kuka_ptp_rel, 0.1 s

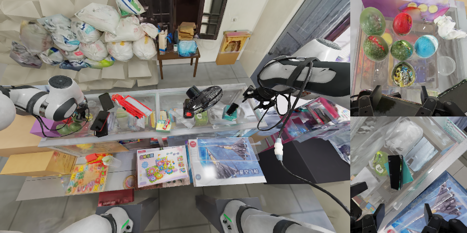R joints -13 -2 -3 -129 9 130 22, 518 -427 222, 9 9 -99, -69 -72 -13, 68. L joints 29 19 -9 -123 45 152 -111, 578 552 115, 17 38 -91, 98 3 19, 68. Camera 152 -1 767, 50 -2 -87, -5 -100 0

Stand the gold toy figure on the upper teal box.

R: GRIP(68.2)
L: PTP_REL {A1 0.11, A2 1.27, A3 0.29, A4 0.69, A5 0.64, A6 0.50, A7 -0.47}
L: GRIP(69.0)
